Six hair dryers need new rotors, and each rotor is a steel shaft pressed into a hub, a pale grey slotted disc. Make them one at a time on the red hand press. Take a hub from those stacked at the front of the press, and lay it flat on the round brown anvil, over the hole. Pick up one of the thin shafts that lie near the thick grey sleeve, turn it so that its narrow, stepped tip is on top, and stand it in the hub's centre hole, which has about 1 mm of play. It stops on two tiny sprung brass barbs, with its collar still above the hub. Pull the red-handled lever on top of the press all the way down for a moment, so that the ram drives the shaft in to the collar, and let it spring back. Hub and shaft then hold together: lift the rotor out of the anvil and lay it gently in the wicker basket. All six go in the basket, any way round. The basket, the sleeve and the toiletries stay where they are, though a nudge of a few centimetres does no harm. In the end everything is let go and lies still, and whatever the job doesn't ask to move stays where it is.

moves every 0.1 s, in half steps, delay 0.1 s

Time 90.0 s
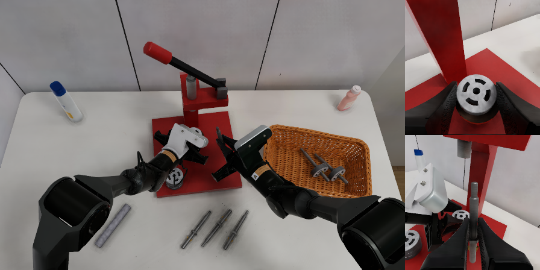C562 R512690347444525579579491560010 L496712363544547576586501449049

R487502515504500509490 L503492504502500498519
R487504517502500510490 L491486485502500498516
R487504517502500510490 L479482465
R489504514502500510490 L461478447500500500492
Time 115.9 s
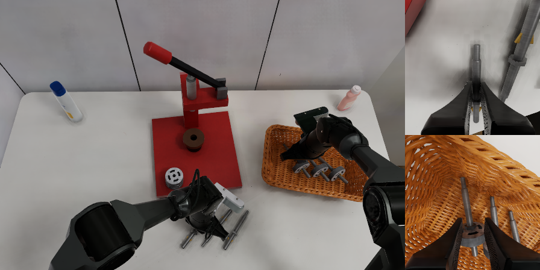C562 R572716347496598517595499531028 L498730298491599492579502438010

R463404520517496503506 L496388523509498486490
R443424530525492503506 L485396527514494479490
R446450527523492504500 L482422524513494481490
R437462533525490505505 L476442523516494477490
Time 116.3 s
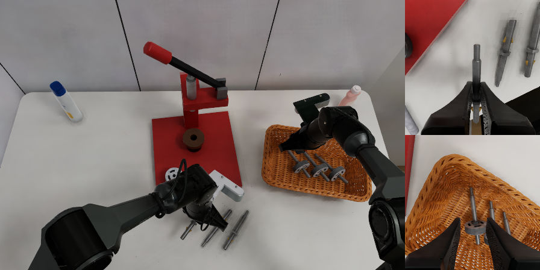C562 R567703349494597525594497534033 L497715302499600497580499440010

R430468536530490506505 L475456527521492471490
R437474531528492507500 L480464524520494476490
R430476526528492509505 L483464528521494473490
R425476523529490511505 L480460531523492473490
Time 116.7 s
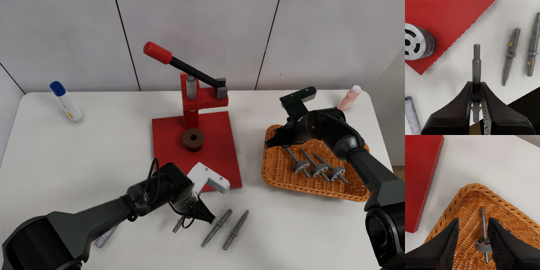C562 R557699354489592538592495539038 L492710306510599507582495442010

R431476520524490509500 L483464526522492475490
R426476517527490511505 L483462528524492475490
R419476514527490513500 L481460530526492475490
R425478511525490511500 L483462528524492477490
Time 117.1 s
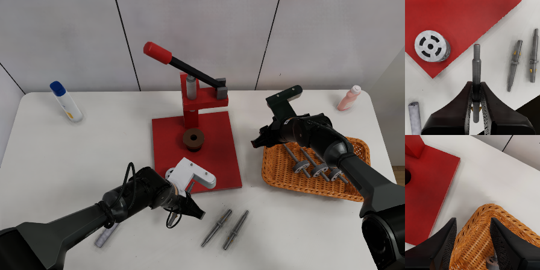C562 R546697357482585549590494544045 L488707310521596519583492445010

R420478506525490513505 L483460530526492477490
R414480501525488515505 L480458532528490476490
R418482498523488514500 L481460530526492479490
R415486492522488516505 L481458530528492478490
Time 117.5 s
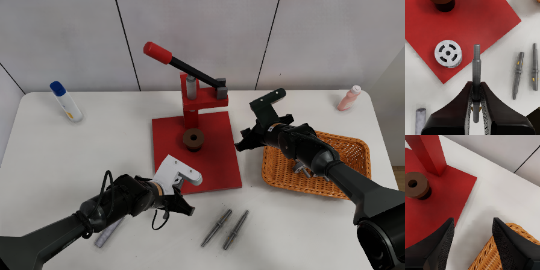C562 R533696358473577558587493549050 L484704314530590532584490447010

R412490487522488516505 L480458532531492480490
R416494486520488517500 L480458532529490480490
R416502478517488515506 L480456532531490482490
R417508473515486513506 L478454535533490481490
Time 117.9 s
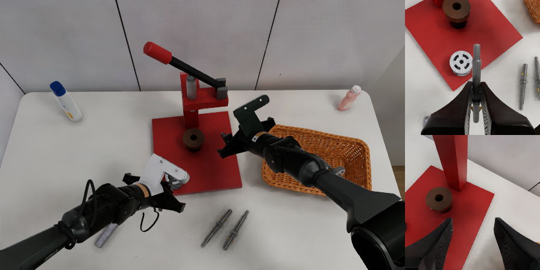C562 R520694355463568564584495554055 L480700318536582545585490449010

R421512471513486514500 L480456532531490482490
R422516466513486514505 L478456535533490483490
R423518460511486516505 L476454535534490485490
R429518459513484512500 L478454533534490485490
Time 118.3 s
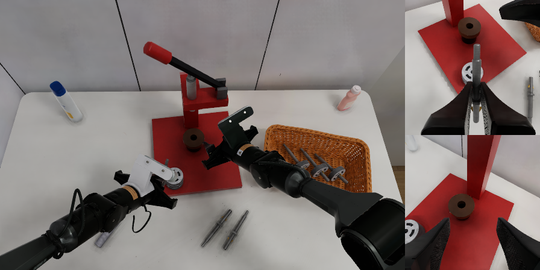C562 R508697351454560565580497560062 L476697322539571558587492452010

R430520453511484512505 L478454533534490485490
R431524448511484512505 L476452533536490487490
R437524449509484513500 L480454531534490487490
R443524448506486511505 L483456528529492490490
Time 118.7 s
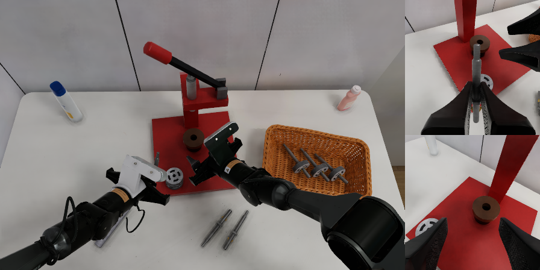C562 R498701343445553564575497566068 L471693327539559570589494455010

R452520452504488511505 L488460523523494491490
R457516456504488509500 L490466520519494492490
R464514464504490507500 L493470516517496493490
R474510472503494506500 L496472513513498495490
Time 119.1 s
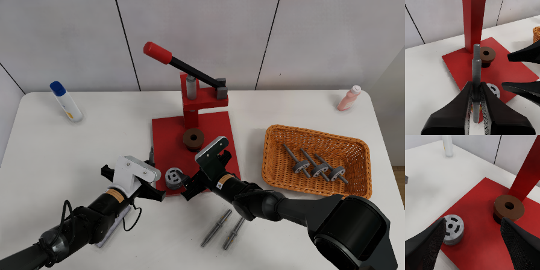C562 R491704336439549562571499571072 L469690329539551577590496457010

R479508476503494506500 L500476510509498496490
R481508477501494506500 L502480508507500496490
R484508481501496504500 L503480506506500497490
R484508481501496504500 L503482506505500495490
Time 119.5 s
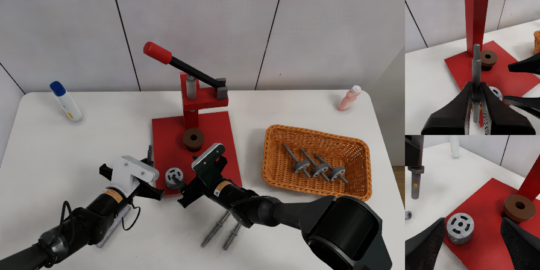C562 R488706332436547561569499573072 L468690330538548579591497458010

R484506481501494504500 L503482506505500495490
R484506481501496504500 L503484506505498495490
R484506483 L503486504
R487504486 L501488504
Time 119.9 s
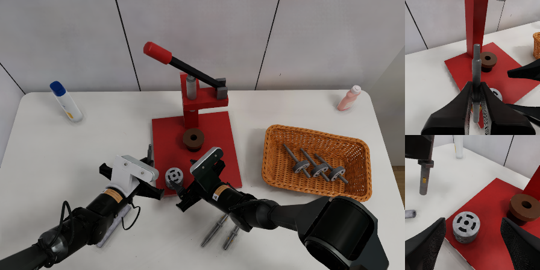C562 R487707330434546560567499574072 L468689331539547579591497458010

R492504491 L500492502
R495502495 L500496502
R495502495
R495502495
